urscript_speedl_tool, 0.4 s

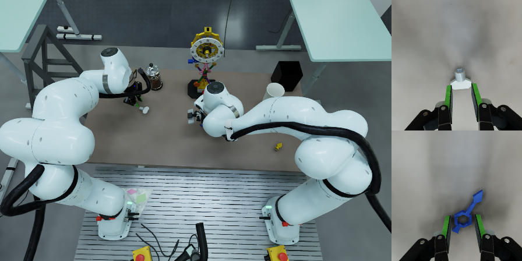R 90 1035 531, 0 100 0, -11 0 99, 41. L -289 980 649, 11 99 -3, 40 -1 92, 33. Camera 1050, 1 90 44, 100 -1 0

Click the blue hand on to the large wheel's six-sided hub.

speedl(in_tool([0.001, 0.001, 0.004, -0.01, 0.00, 0.00]), a=5) # right
rq_move(254) # right
speedl(in_tool([0.000, 0.000, 0.000, 0.00, 0.00, 0.00]), a=5) # left
rq_move(159) # left
